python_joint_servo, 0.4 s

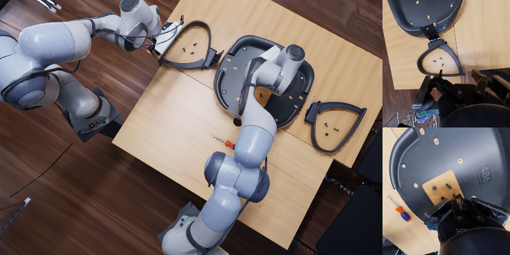R joints 26 54 -3 -57 2 111 117, 712 -75 125, 0 0 -100, 100 -7 0, 14. L joints 7 -19 -11 -154 -27 148 -83, 450 333 200, 23 -21 -95, -96 -20 -19, 88. Camera 180 -145 1347, 10 11 -99, 77 -64 0
right.servo_j([0.447, 0.938, -0.053, -0.999, 0.034, 1.932, 2.042])
right.gripper.move(0.014)
left.servo_j([0.115, -0.327, -0.196, -2.689, -0.469, 2.580, -1.455])
left.gripper.move(0.088)

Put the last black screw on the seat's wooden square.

right.servo_j([0.448, 0.945, -0.054, -1.008, 0.036, 1.947, 2.041])
right.gripper.move(0.000)
